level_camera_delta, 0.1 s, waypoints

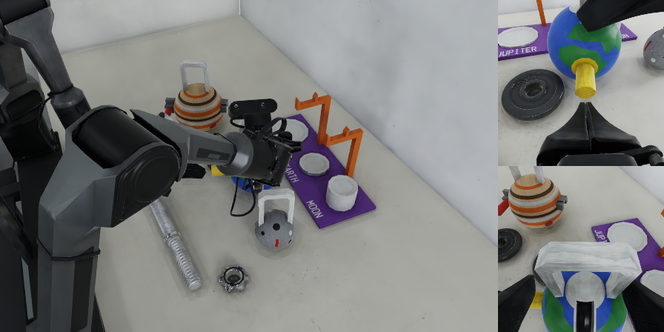R -1 549 608, -10 59 80, 99 2 12, 89. L -115 616 601, 87 49 9, 11 -1 -99, 0. Camera 669, -1 71 71, 100 1 0

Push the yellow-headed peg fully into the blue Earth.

R504497501501502499459 L500500500500500500500
